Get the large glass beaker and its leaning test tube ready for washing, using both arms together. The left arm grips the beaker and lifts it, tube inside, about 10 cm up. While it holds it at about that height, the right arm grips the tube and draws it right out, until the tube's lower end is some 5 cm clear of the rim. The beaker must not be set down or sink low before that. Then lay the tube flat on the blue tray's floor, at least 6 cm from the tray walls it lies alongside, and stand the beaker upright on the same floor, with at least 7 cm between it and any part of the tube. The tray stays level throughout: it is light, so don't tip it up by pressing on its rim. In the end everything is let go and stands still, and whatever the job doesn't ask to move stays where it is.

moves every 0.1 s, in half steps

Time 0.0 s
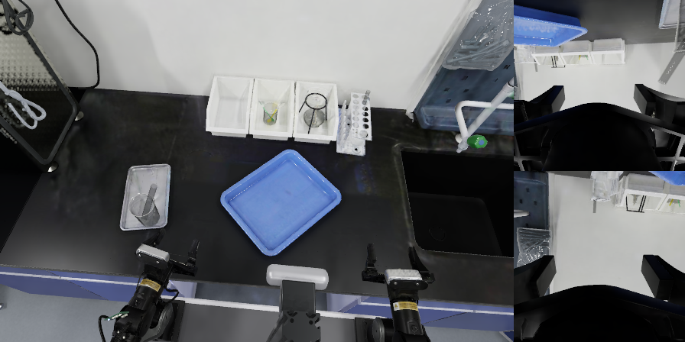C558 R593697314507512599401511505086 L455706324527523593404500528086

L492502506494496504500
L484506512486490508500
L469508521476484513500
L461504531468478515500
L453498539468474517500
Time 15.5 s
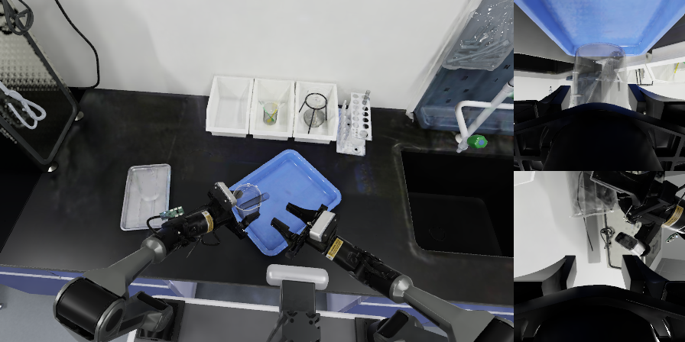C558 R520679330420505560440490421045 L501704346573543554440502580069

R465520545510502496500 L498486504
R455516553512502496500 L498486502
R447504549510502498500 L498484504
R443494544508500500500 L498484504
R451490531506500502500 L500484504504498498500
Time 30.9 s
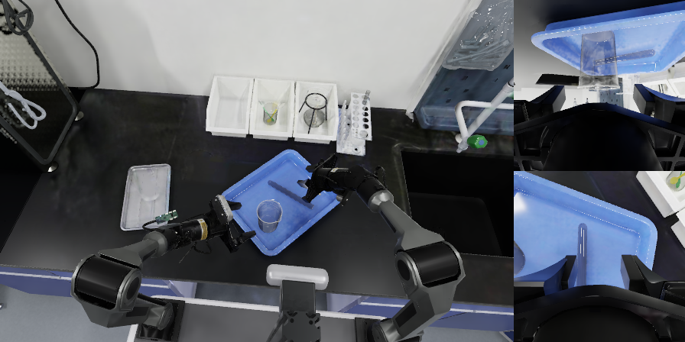C558 R543711372454574549555481581043 L500717340579546540455500589085

L496512490
L498512490
L498512488
L498512488
L498512488
L498512490
L498512490
L498508492
L498508492
L500508492
L500508492
L500508492
L498508492
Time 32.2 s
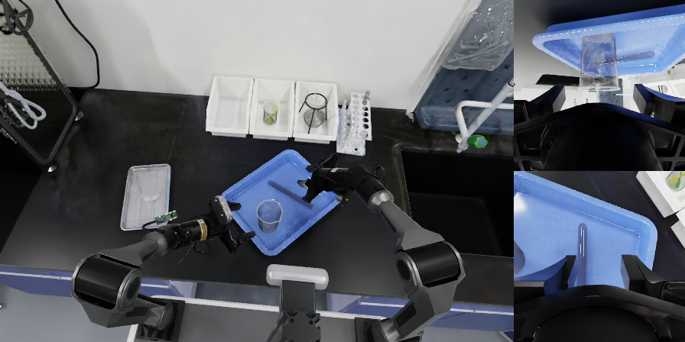C558 R543711372454574549555481581043 L499717340579547540455500589085

L498508492
L498506494
L500504496
L500504496
L500504496
L500504496
L500504496
L500502496
hold
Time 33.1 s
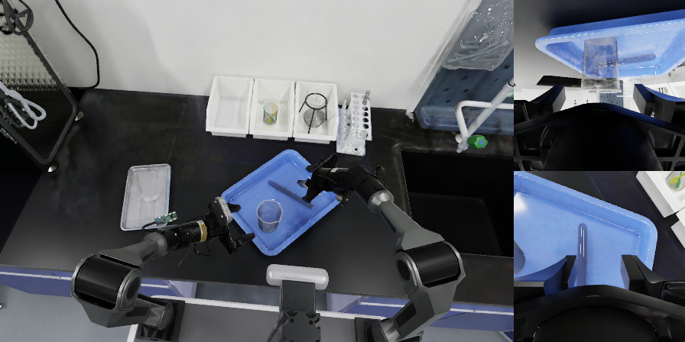C558 R543711372454574549555481581043 L499718339579548539455501589085

hold
hold
hold
hold
hold
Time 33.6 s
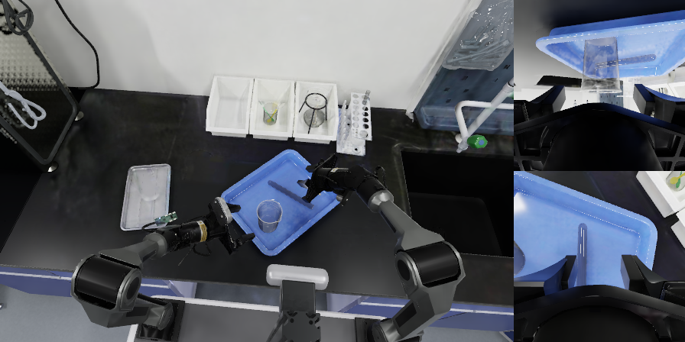C558 R543711372454574549555481581043 L499718339579548539455502589085

hold
hold
hold
hold
hold
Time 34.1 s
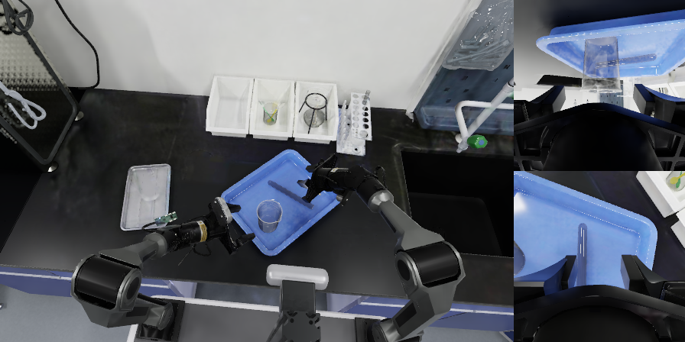C558 R543711372454574549555481581043 L499718339579547539455502589085

done
